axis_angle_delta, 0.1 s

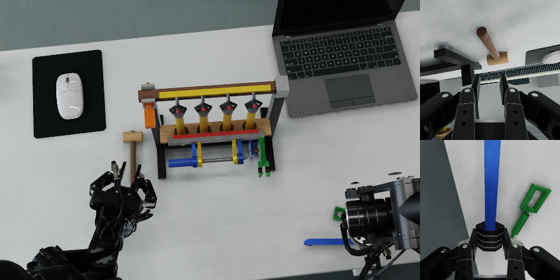R 255 -288 50, -3 -25 -97, 100 -6 -2, 36. L 447 189 65, 83 -16 -54, 27 95 13, 29. Camera 93 54 1212, 33 -3 -94, -9 -100 0

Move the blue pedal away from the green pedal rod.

right position: -1.2 0.2 -0.5; rotation: -0.12 -0.10 -0.99 5.3; gripper: 0.0
left position: -0.2 0.1 -1.3; rotation: -0.53 -0.10 0.84 6.4; gripper: 3.0
